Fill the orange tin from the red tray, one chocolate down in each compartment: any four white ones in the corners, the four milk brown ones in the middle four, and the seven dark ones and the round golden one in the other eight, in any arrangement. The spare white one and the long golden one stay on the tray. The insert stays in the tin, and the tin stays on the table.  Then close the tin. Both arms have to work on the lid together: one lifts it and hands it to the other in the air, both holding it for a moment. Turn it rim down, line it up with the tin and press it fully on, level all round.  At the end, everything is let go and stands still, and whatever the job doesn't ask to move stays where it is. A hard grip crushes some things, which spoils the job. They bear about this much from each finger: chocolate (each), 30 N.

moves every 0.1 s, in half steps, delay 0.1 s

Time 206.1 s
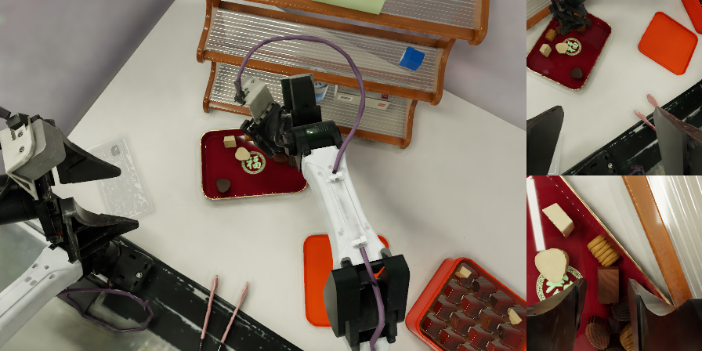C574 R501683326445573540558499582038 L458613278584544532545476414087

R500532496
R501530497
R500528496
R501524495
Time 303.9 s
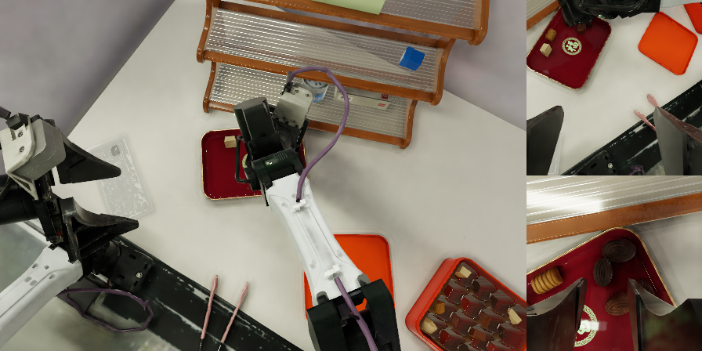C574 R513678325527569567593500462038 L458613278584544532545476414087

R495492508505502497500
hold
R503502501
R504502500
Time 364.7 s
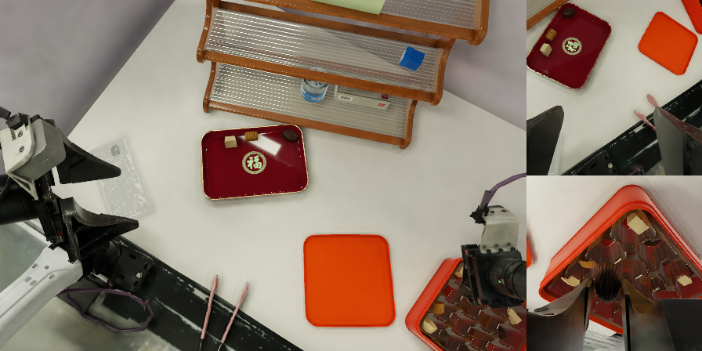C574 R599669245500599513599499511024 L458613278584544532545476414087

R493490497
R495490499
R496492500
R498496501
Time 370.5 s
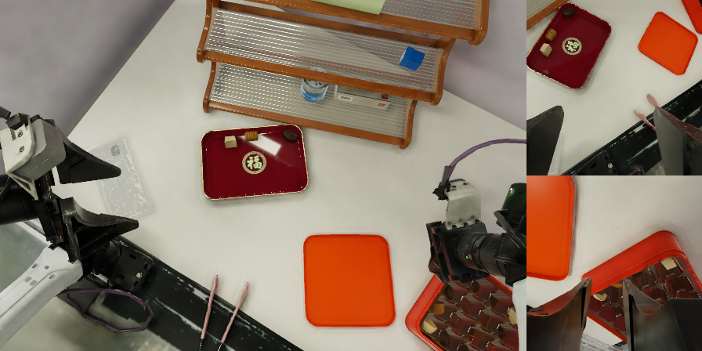C574 R583665257493598517597502526029 L458613278584544532545476414087

R433470594533474501506
R435472598534472503500
R433474599534472503500
R434478600533472504500
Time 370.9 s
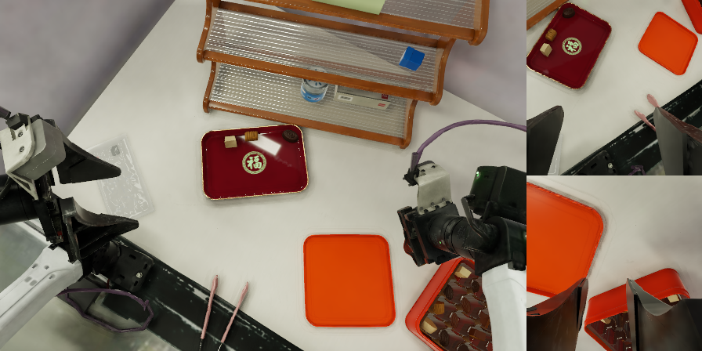C574 R573664266489596525592501538035 L458613278584544532545476414087

R433486601531470505500
R430490601529470506500
R430492601530468507500
R427488600530468507500
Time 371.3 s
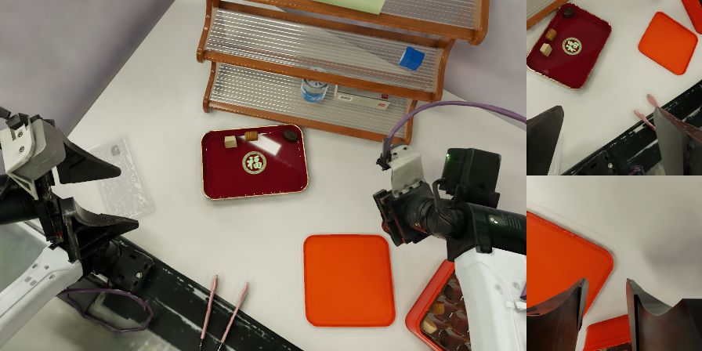C574 R563664277482593532587500550035 L458613278584544532545476414087

R428488602530468507500
R426488603531468509500
R425488601531468509500
R423490598530468510500
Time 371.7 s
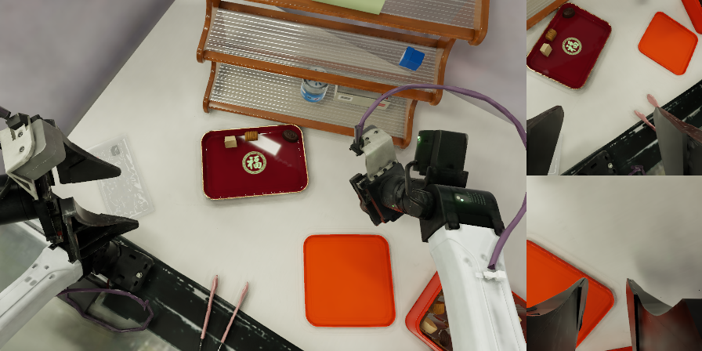C574 R554666287473589536580499561035 L458613278584544532545476414087

R422488599530466510500
R419488598531466512500
R418490596529466513500
R419490593529468513500
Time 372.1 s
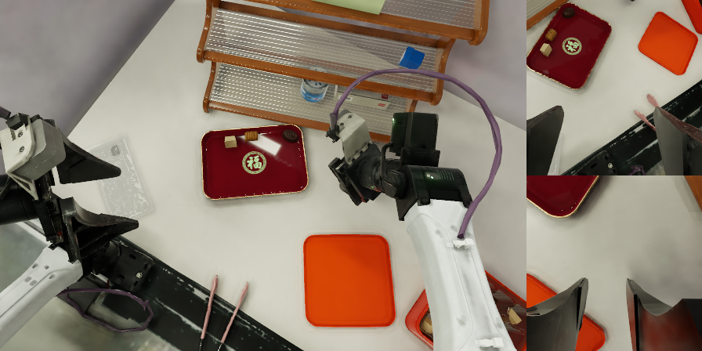C574 R544669298464585539571498570035 L458613278584544532545476414087

R419488593529468513500
R418488589529468513500
R421486585527468514500
R423486581526470512500
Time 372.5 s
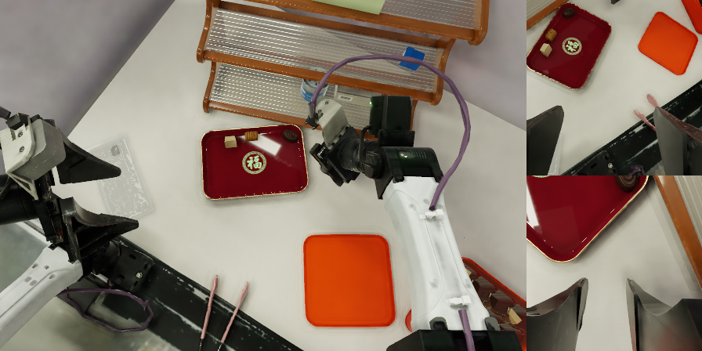C574 R535671308455580539562496578035 L458613278584544532545476414087

R424488576525472511500
R427492569523474512500
R442488551520478509500
R447492548519482508500
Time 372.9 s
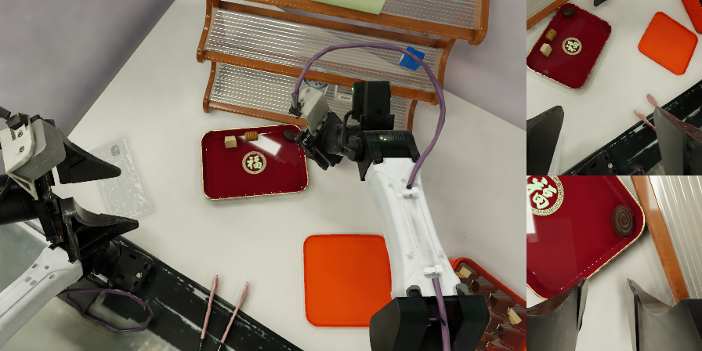C574 R527674317447576539554494584035 L458613278584544532545476414087

R454494544518484506500
R452494545518486506500
R457492537515488505500
R460494534515490505500
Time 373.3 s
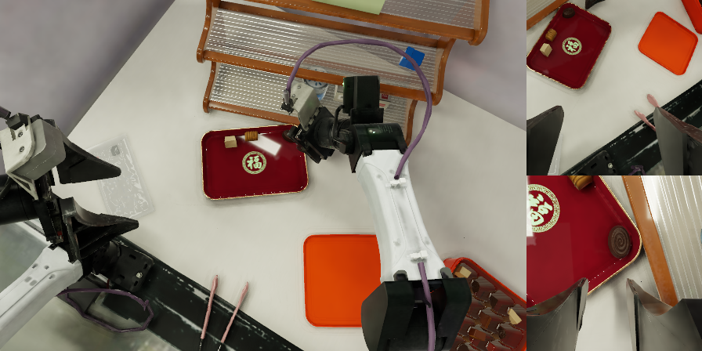C574 R523676321445574538551493586035 L458613278584544532545476414087

R463490532515490505500
R466488532515492505500
R466490532515492505500
R465490531514492503500
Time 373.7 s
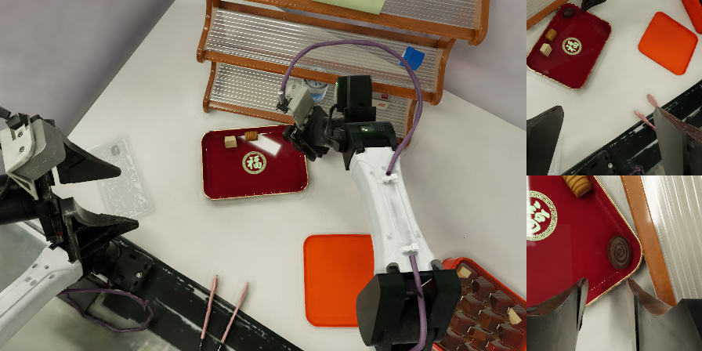C574 R522679323444574538549493587035 L458613278584544532545476414087

R465490531514492503500
R465490531514492503500
R469486526512494504500
R474484523512494504500
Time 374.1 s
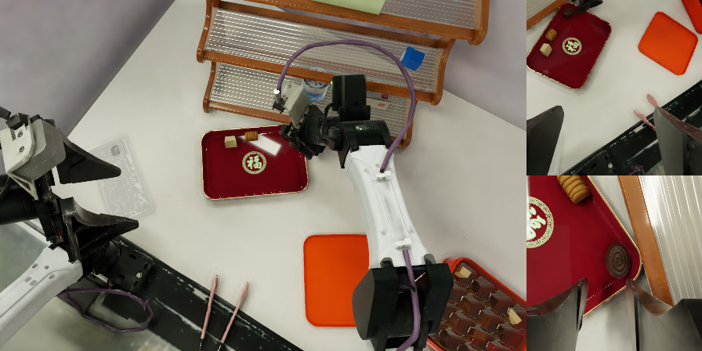C574 R520681324443573538548493587035 L458613278584544532545476414087

R476478522512494504500
R476476522514494503500
R476476522514494503500
R476480519512494504500
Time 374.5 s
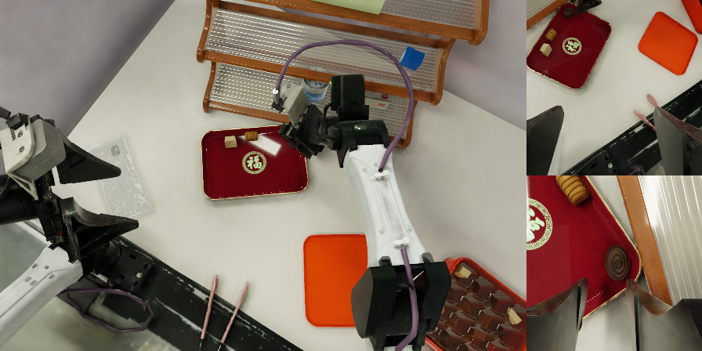C574 R520681325443573538548492587035 L458613278584544532545476414087

R478480518512494504500
R485486514509496504500
R492494507
hold
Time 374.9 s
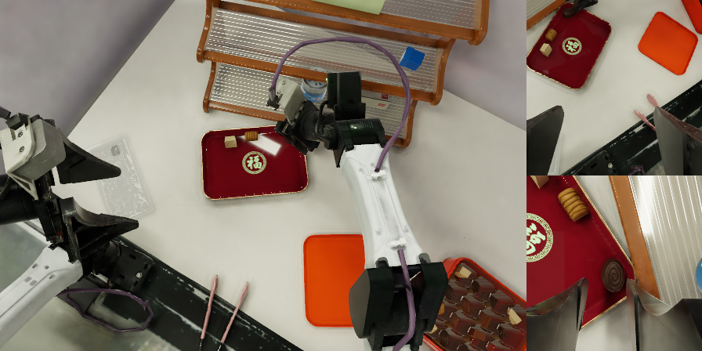C574 R517678327441570540546489588035 L458613278584544532545476414087

hold
R503502498
R502504496
R502504496
R502504496
R502504496
R502504496
R502504496
R502504496
R502504496
R502504496
R502504496
R502502496
hold
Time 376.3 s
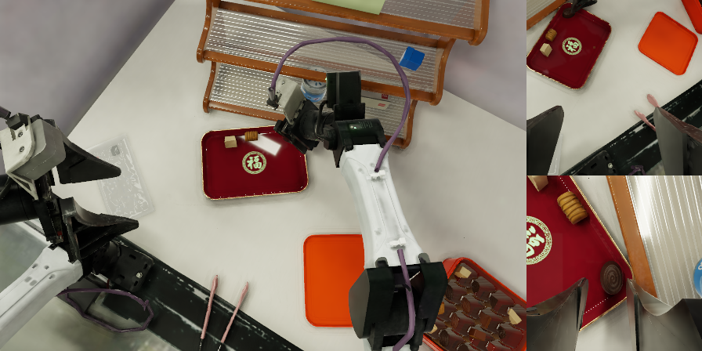C574 R516678327441569540546488588035 L458613278584544532545476414087

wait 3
R504504502499498498500
R505510504499496498500
R505510504
R505512509
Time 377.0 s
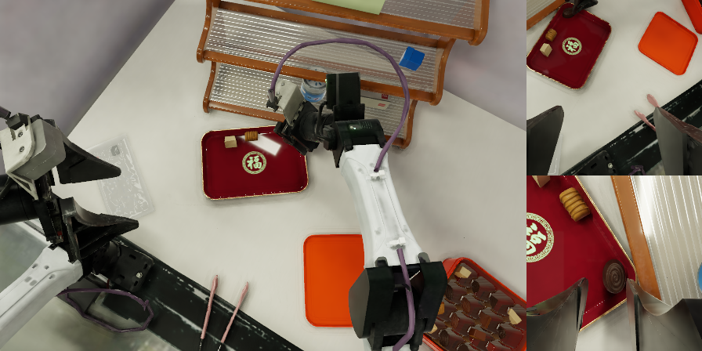C574 R516679327441570539545489588035 L458613278584544532545476414087

R504512511
R504508511
R503508512
R502510515
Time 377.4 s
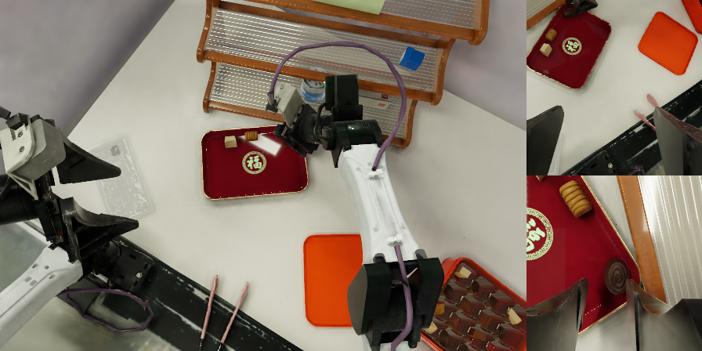C574 R517682326441571538544490589035 L458613278584544532545476414087

R502512515
R499516514
R498518515
R498516515
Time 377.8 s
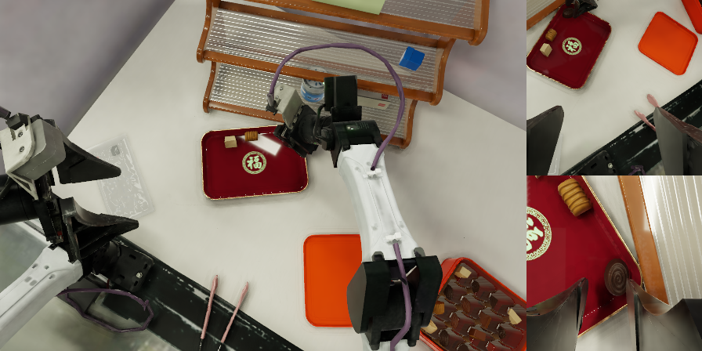C574 R517683327441571538544490589035 L458613278584544532545476414087

R498520513
R497526511
R496530509
R498532508
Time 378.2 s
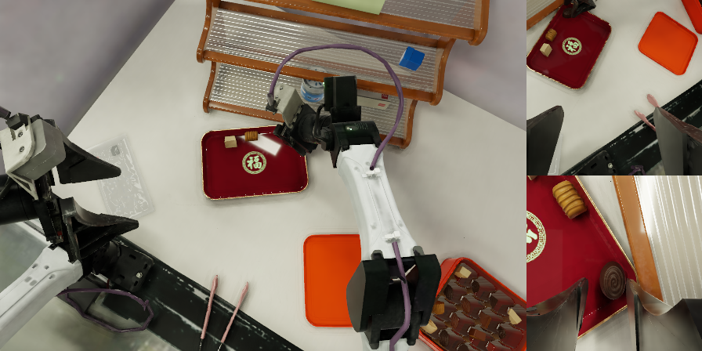C574 R516684328441570539544488589035 L458613278584544532545476414087

R497530507
R498524504
R498518504
R498514504
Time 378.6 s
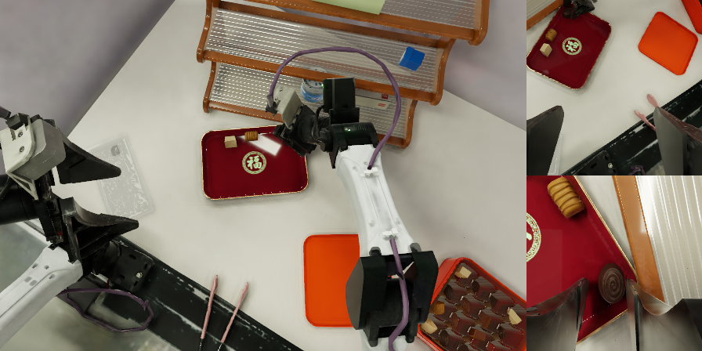C574 R516686328441571539544488589035 L458613278584544532545476414087

R498512504
R498512504
R498512504
R498510501
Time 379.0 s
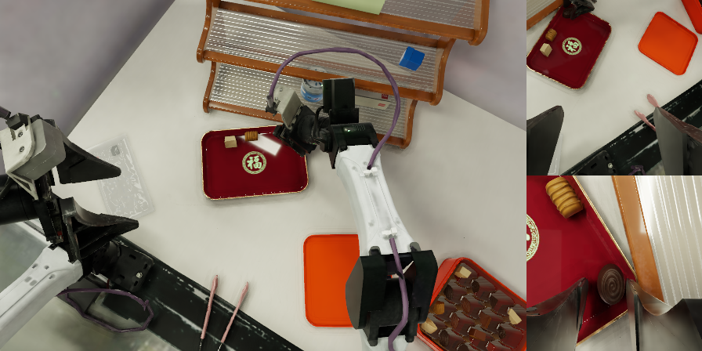C574 R516687329441570539544488589035 L458613278584544532545476414087

R498506501
hold
hold
hold
R501498502500500500485
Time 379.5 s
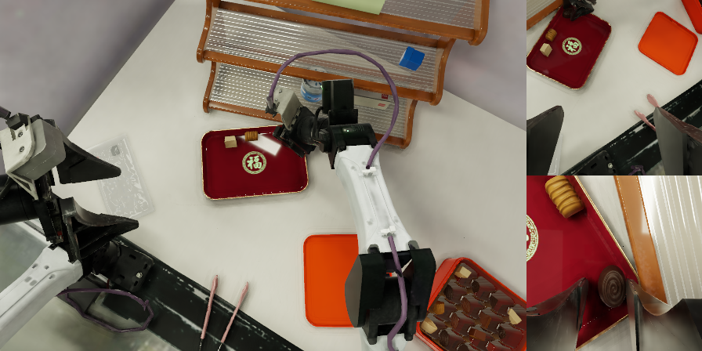C574 R516688328440570539544489589035 L458613278584544532545476414087

R501498502500500500485
R501498502500500500488
R501496502500500500494
R501496502500500500494
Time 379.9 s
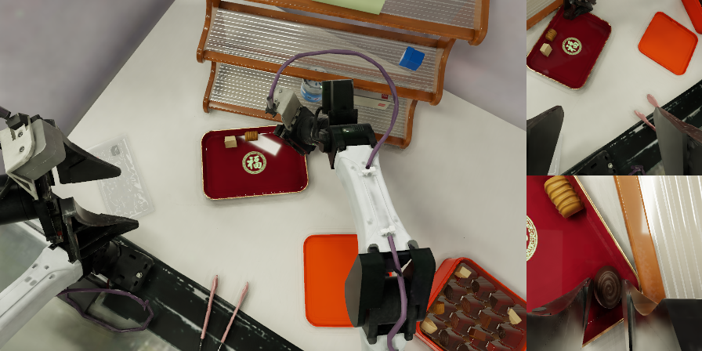C574 R516688329440570539544489589026 L458613278584544532545476414087

R500498500500500500494
R500496500500500500504
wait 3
R503488501
R504478500
R505466501
R507458500
R508444498
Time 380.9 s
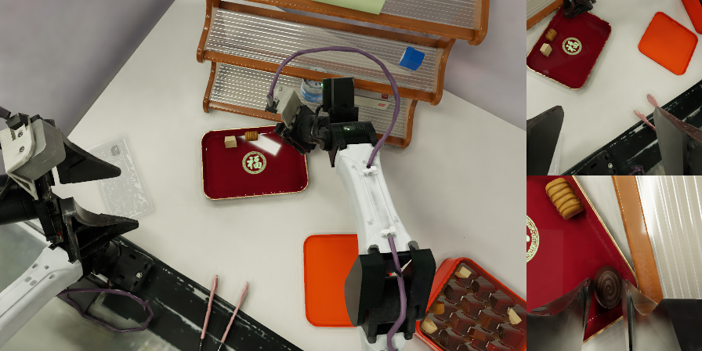C574 R516686329440570538544489589026 L458613278584544532545476414087

R507434491
R509418483
R511402479
R520398472502504499500
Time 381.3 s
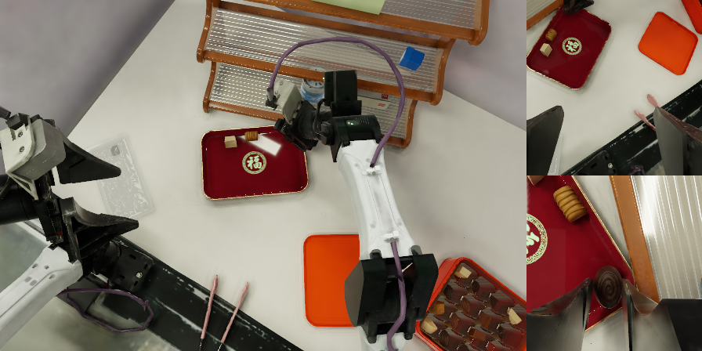C574 R516681328440571537544491589026 L458613278584544532545476414087

R526392466506504499500
R533390462508506498500
R541400456510508497500
R548422455507510496500
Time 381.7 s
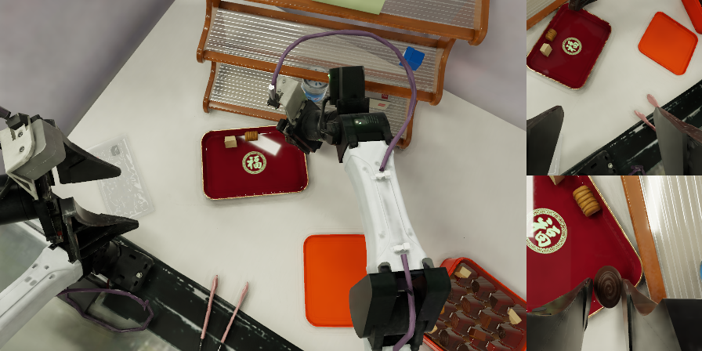C574 R518673323441572536545493589026 L458613278584544532545476414087

R550442451503510493500
R550452456503512493500
R553456456504514491500
R555458453504516491500
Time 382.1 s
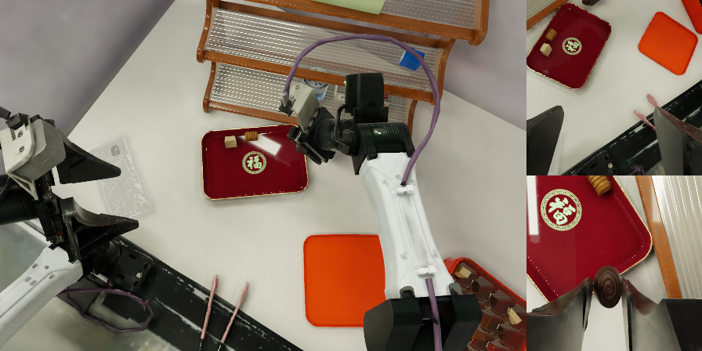C574 R523669316443574535548495588026 L458613278584544532545476414087

R557458452505518490500
R561460449505520490500
R562462448504522488500
R565466445502522487500
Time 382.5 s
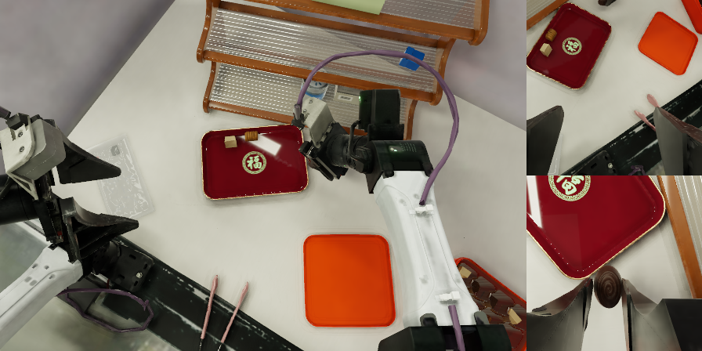C574 R529668307448577536553497585026 L458613278584544532545476414087

R568470443502524487500
R570474437500524488500
R571476432499526487500
R573476431499526487500
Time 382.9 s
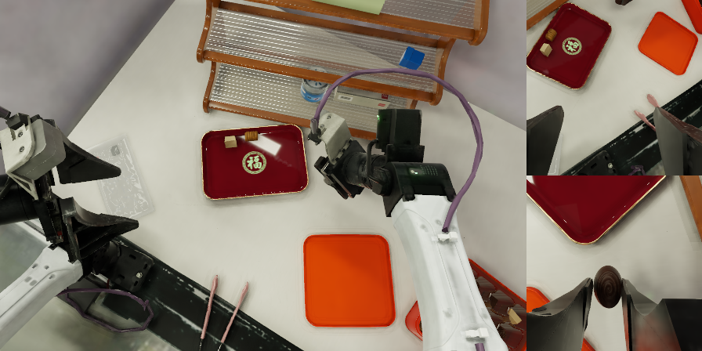C574 R537667298454581537561498580026 L458613278584544532545476414087

R572478429498526485500
R572480426498524485500
R574484425496524486500
R572488422494524487500
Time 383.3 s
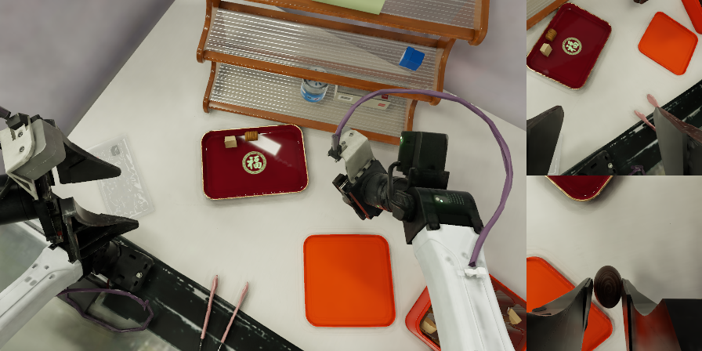C574 R546666288462584539568497573026 L458613278584544532545476414087

R573490419492526486500
R571492413490524487500
R570494411487524487500
R571496408486524488500
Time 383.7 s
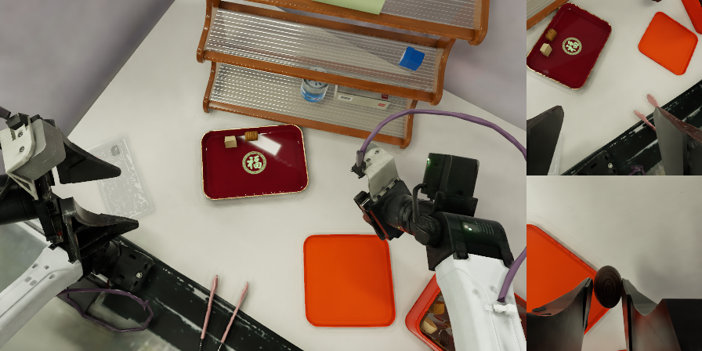C574 R556666279470587539576497565026 L458613278584544532545476414087

R571496408486524488500
R570498407486522488500
R570498407484522489500
R568498408484520489500
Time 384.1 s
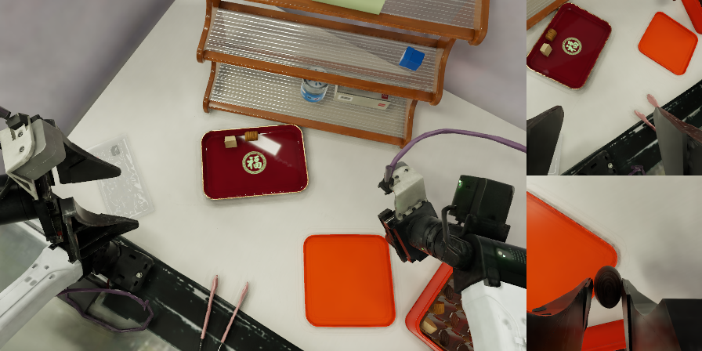C574 R566665268478590537583498555026 L458613278584544532545476414087

R568498408484518489500
R566500404482518490500
R565500402482518490500
R565500402482516490500
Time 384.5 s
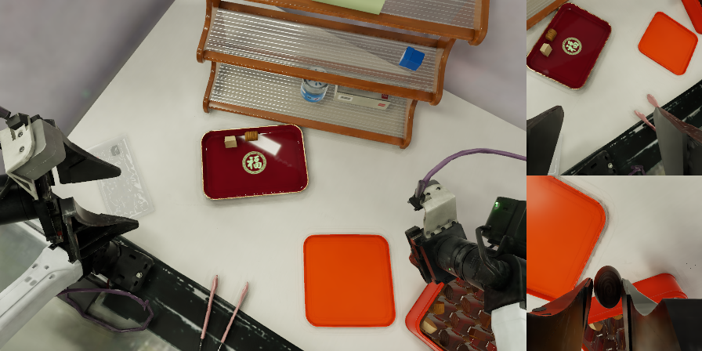C574 R577665259484593534589499545026 L458613278584544532545476414087

R563500404480516491500
R562500405481516492500
R562500405480516494500
R560498406481516492500
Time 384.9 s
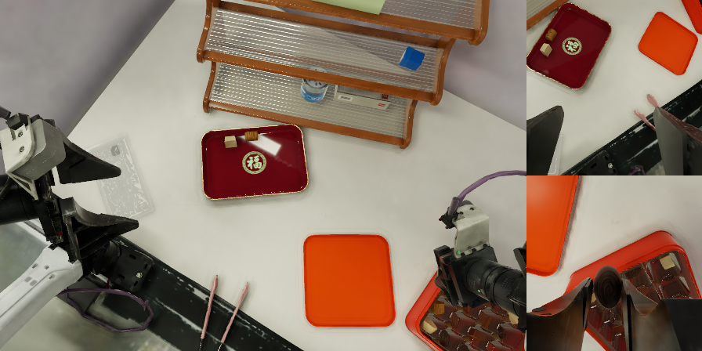C574 R587665248489595529594500535026 L458613278584544532545476414087

R561496407479514492500
R560494410479514492500
R561492412480514494500
R564492417481514492500
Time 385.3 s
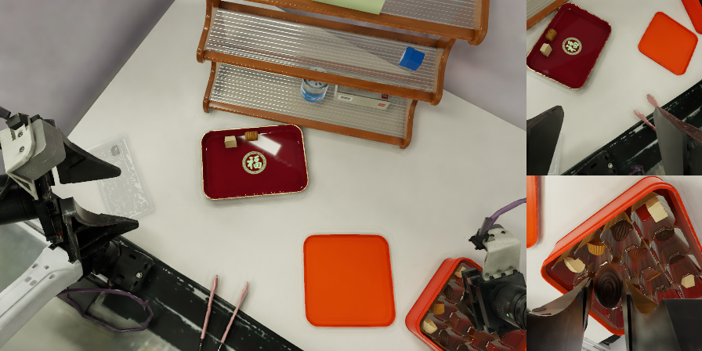C574 R597666237493597522597501525026 L458613278584544532545476414087

R565494419480514494500
R544498438482508494500
R538496442484506496500
R532496448485504498500
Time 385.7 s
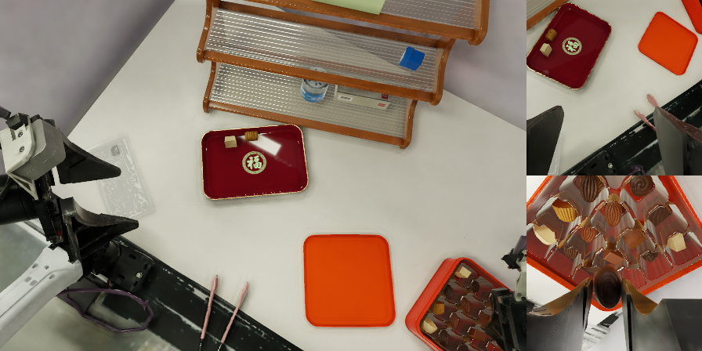C574 R607665228497598517599500515026 L458613278584544532545476414087

R535494449485506498500
R529496452486506497500
R520502455487504498500
R515504463489500497500
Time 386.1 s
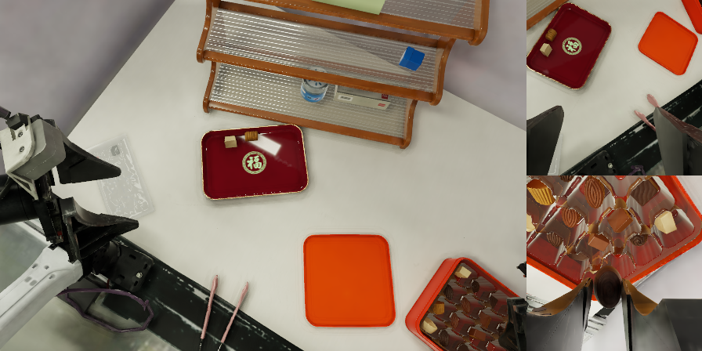C574 R612665224499599514599500512026 L458613278584544532545476414087

R513506467490500499500
R511508468490500499500
R511508468490500499500
R511506468492500498500
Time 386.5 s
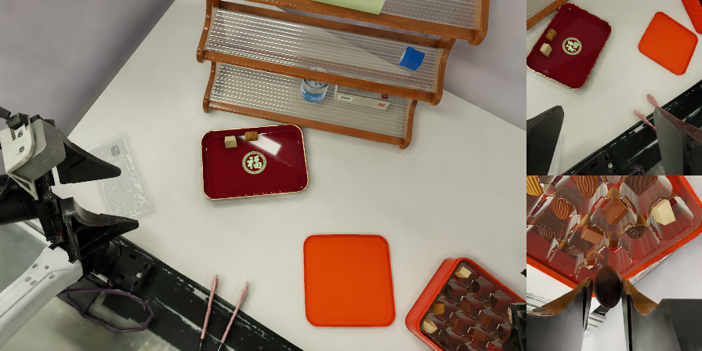C574 R614666221499599512599500510026 L458613278584544532545476414087

R511508468492500498500
R508506474492500498500
R505506478492498498500
R500506481495498499500
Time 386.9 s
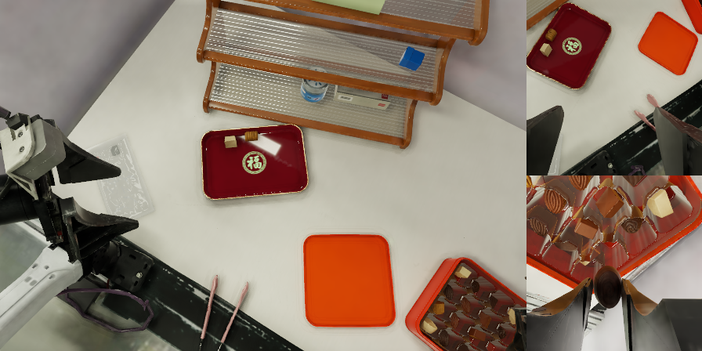C574 R615667219499599511600500509026 L458613278584544532545476414087

R501504483495498499500
R499502482495498499500
R499502482495498499500
R497502483495498499500
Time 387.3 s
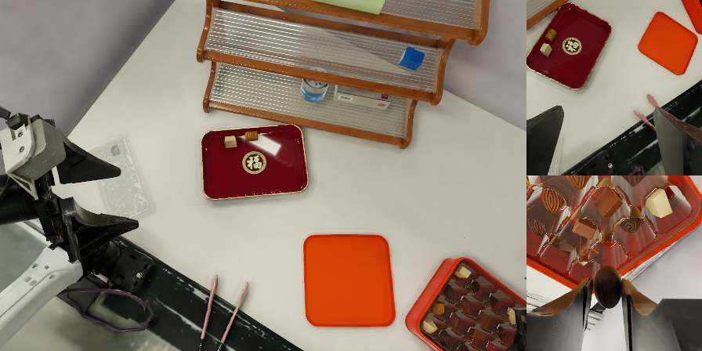C574 R616667219499599511600500510026 L458613278584544532545476414087

R496502486
R494502490
R494500494
R496498498
